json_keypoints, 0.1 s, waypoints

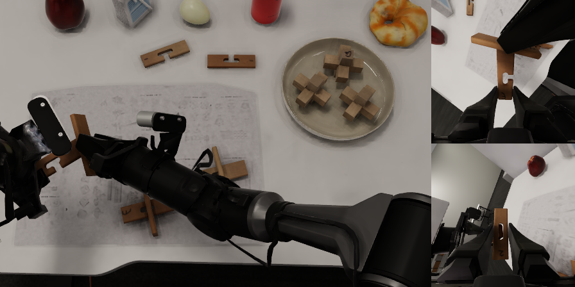R 262 205 177, 47 85 -25, 33 -42 -84, 27. L 218 285 163, 21 -5 -98, -82 -56 -15, 27. Camera -1 26 859, 37 0 -93, 4 -100 1
{"right": {"points": [205.9, 103.5, 206.2, 254.2, 215.4, 196.3, 269.4, 195.6, 157.1]}, "left": {"points": [192.2, 290.9, 280.0, 198.9, 272.3, 159.3, 237.2, 298.3, 166.5]}}

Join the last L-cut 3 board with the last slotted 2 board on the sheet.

{"right": {"points": [211.7, 93.8, 177.1, 253.9, 207.3, 184.6, 262.7, 200.9, 151.5]}, "left": {"points": [191.7, 290.3, 280.0, 204.1, 275.3, 160.3, 232.3, 294.7, 165.8]}}
